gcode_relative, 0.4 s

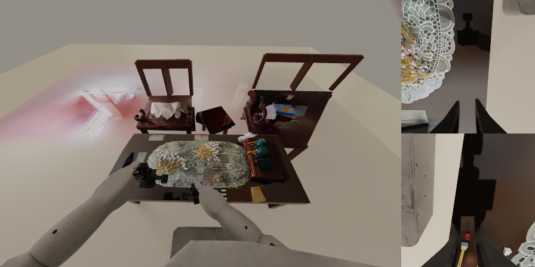R 338 69 12, 0 -1 -100, 99 16 0, 19. L 377 337 174, -1 0 -100, -100 2 1, 17. Base. Camera 158 59 914, 63 0 -78, 1 -100 0

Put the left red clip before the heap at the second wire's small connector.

T1 G91 G1 X13.5 Y-7.7 Z30.5 A0.5 B-0.1 C-0.1 S14.7
T2 G91 G1 X0.0 Y0.0 Z0.0 A0.0 B0.0 C0.0 S17.6
